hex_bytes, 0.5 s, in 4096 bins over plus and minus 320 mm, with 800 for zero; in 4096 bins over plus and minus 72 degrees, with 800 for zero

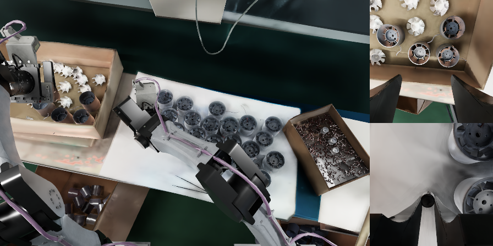R -112 796 356, -6 74 67, 99 -1 10, 16. L -382 621 362, 1 82 57, 100 0 -1, 66. Camera 814, 0 91 41, 100 0 0

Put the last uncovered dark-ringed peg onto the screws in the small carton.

92689865F7C87DA809FFF8008008008008008003D5
